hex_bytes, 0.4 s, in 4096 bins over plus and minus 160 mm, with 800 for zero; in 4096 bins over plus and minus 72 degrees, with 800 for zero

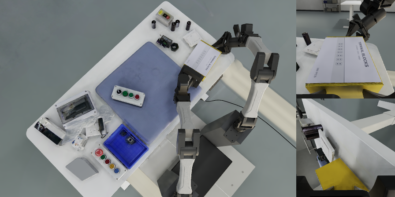R 388 1244 611, -80 55 22, 46 82 -35, 39. L 257 1235 454, 54 30 79, 83 1 -56, 73. Camera 1292, 0 97 24, 100 0 0

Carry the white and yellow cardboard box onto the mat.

5843765F58427B97EE77DD7F84170E7E888E85301C
